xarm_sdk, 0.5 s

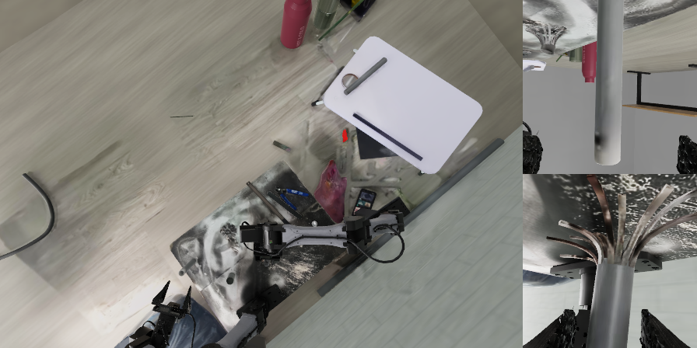R 146 185 362, -60 44 -67, -58 -81 -2, 40. L 258 488 408, 60 -67 -45, 74 67 -1, 78. Camera 374 56 1330, 6 -4 -100, -56 -83 0
right.set_servo_cartesian([146.2, 184.5, 362.4, -178.5, 48.2, -34.5])
right.set_gripper_position(366)
left.set_servo_cartesian([258.2, 487.8, 407.6, -178.7, 63.3, 133.3])
left.set_gripper_position(706)

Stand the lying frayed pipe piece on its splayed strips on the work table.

right.set_servo_cartesian([141.2, 179.5, 362.4, -181.9, 50.5, -37.1])
right.set_gripper_position(343)
left.set_servo_cartesian([258.1, 487.8, 407.4, -178.7, 63.3, 133.3])
left.set_gripper_position(708)
